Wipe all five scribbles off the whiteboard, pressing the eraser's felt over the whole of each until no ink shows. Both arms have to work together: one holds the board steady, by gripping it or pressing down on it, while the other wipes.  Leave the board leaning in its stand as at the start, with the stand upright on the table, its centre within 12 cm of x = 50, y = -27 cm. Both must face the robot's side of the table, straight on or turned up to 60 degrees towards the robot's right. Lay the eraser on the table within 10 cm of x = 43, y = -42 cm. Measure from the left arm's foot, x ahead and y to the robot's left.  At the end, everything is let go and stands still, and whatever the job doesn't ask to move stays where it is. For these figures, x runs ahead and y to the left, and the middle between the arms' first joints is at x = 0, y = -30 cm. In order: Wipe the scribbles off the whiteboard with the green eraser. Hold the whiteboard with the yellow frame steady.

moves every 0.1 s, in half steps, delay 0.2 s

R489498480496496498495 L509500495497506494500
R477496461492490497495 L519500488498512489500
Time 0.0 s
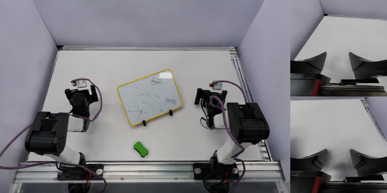C559 R588728394513535593599495488081 L422716392475523594597504525082

R464494435487486495488 L530498483496518481500
R451484428487480495491 L539492477497522476500
R446486422485478495493 L542490477495524472500
R462498439485484495500 L530494483497518476500
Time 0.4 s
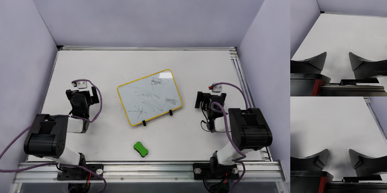C559 R585727386509539592600494493070 L426717390482526595598500518082

R462508437480484494493 L530502480494518476500
R458516429476484492493 L533506477492520474500
R448514415473480492495 L538504473492524471500
R464510432480486494500 L529496481495518477500
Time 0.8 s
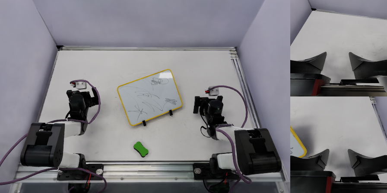C559 R576725376499544590600492505063 L431716387496531595599489508082

R467514432478490491500 L532496481495520477500
R467524427472490491495 L537498479494522476500
R453520415471486489495 L539496474494524470500
R469508438480494494500 L530494480497518476500
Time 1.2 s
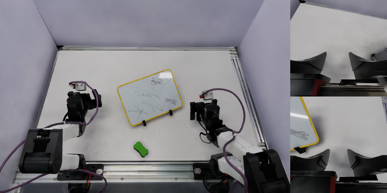C559 R568724367491551585598490516060 L435716384508533594598479499082

R471504442480496494500 L535494478495520474500
R466500444480496494500 L538496476495522474500
R450490438480492494500 L541494473492524471500
R462478459489496497500 L532492478495518477500
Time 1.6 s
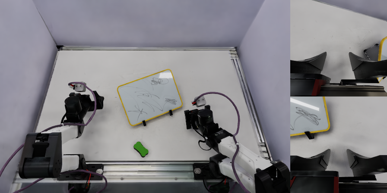C559 R561727356486561578596488527058 L440717381521535592594469491082

R463478461489500497500 L535492478495520477495
R463482458486500494500 L536490477495522474495
R447480446486494494500 L541490473495524472500
R460478463490498495500 L530492477497518476500
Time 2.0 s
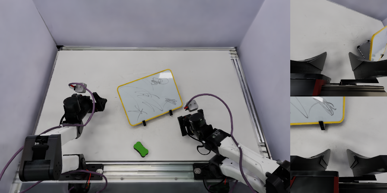C559 R554726349482566573593488534058 L444716379531535588590460484078

R464482462490500495500 L535492476497520476500
R462484462489500494500 L536488477495522474500
R442478450487494495500 L539486477495524472500
R453476467490498498500 L530488483498520477500
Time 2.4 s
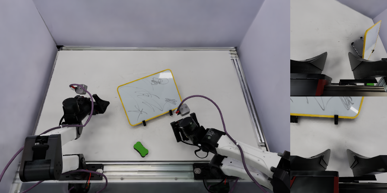C559 R546725341479572566590488542058 L449717375542534584584450478078

R456476467490500498500 L532490481497520476500
R453478467490500495500 L535488478498522474500
R436478455487494495500 L539488474498524472500
R449478469493496498500 L530488480499520479500
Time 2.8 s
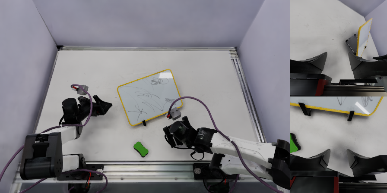C559 R536724333476578557586490551058 L454716372555531577575440472078

R450480470493496498500 L530484480499520476500
R444480467489494497500 L532482481499522476500
R425478458486490497500 L538484476498526472500
R440480468489492500500 L529486478498520477500
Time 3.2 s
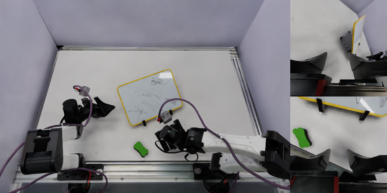C559 R529723329475581553583490555058 L458716370563528572567433467078

R439482470487492498500 L530484477499522476500
R436484470486490497500 L533480477502524476500
R420482468483486497500 L538482476499526473500
R434482471486488500500 L533484477499522479500
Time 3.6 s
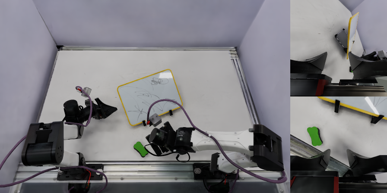C559 R519722324474585546579492561058 L462716367572523565556425464078

R447482476487490498500 L523478484503516486500
R457484477489492497500 L516478491506510492500
R454486480490492495500 L512484492506508495500
R460488480492492497500 L509488492504506496500
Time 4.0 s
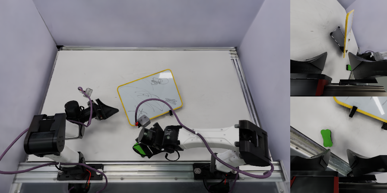C559 R509721321472588538575496566058 L464715365577518560548421463078

R468488483493492498500 L509492492503506497500
R475486485494492497500 L507494493502506496500
R476486486496494498500 L506496495
R476486489496494498500 L504496496
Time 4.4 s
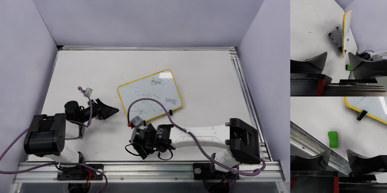C559 R504721319472590534573498568058 L465714365578517560547421461078

R478488488497494497500
R479486489497494497500
R483486491499494499500
R489488494
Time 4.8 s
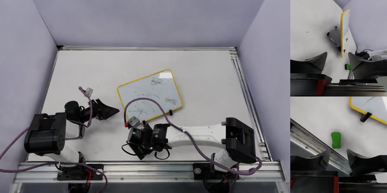C559 R501720318472591531572499569058 L466714364580515558545420460078

R495488494
R495488494
R494488497
R494488497
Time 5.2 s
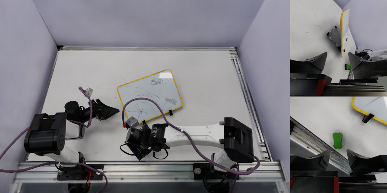C559 R500720318471591530572500569058 L466714364580515558545420460078

R494490497
R497496497
hold
hold
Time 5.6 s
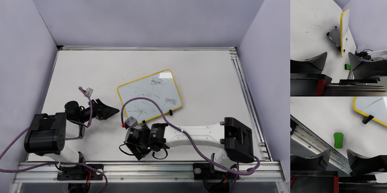C559 R499718317471591530571500571058 L466714364580515558545420460078

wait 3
R494512508503500503500
R490524512507500507500
R485540516508500509500
R487552518511502509500
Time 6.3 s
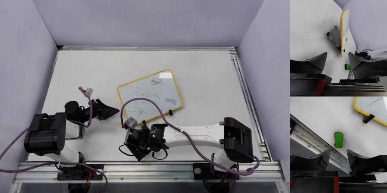C559 R499719317471591530570499571058 L466714364580515558545420460078

R490554518510502507500
R488546519511502509500
R491530517508502509500
R494524514507502507500
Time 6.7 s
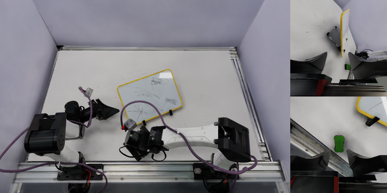C559 R498726319468589532570499571058 L466714364580515558545420460078

R497524511505502506500
R502530511504504502500
R507534510
R508534509
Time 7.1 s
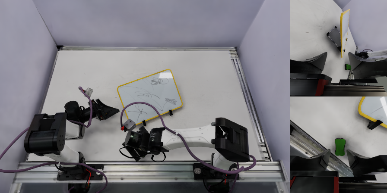C559 R496727319465588533570500572058 L466714364580515558545420460078

R508530509
R508524509
R507518507
R508516509
